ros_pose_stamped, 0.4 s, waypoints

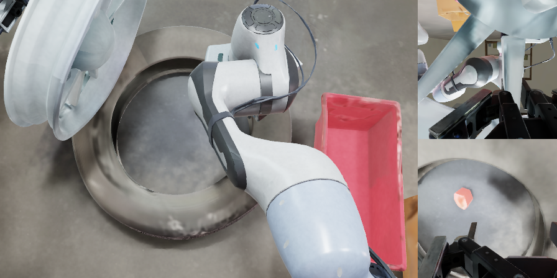R 621 -59 240, 1 4 -100, -62 -78 -4, 88. L 631 257 483, -18 -96 -19, 98 -19 0, 17. Camera 200 -78 1163, 32 7 -94, 22 -98 0
right_pose: {position: {x: 0.6213, y: -0.0588, z: 0.2400}, orientation: {x: -0.943, y: 0.331, z: 0.003, w: 0.023}}
right_gripper: {position: 0.0880}
left_pose: {position: {x: 0.6306, y: 0.2565, z: 0.4833}, orientation: {x: 0.595, y: 0.490, z: -0.490, w: 0.407}}
left_gripper: {position: 0.0166}

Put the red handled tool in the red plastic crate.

right_pose: {position: {x: 0.6743, y: 0.0348, z: 0.1518}, orientation: {x: -0.981, y: 0.196, z: 0.001, w: 0.000}}
left_pose: {position: {x: 0.6306, y: 0.2564, z: 0.4834}, orientation: {x: 0.595, y: 0.490, z: -0.490, w: 0.407}}
left_gripper: {position: 0.0003}
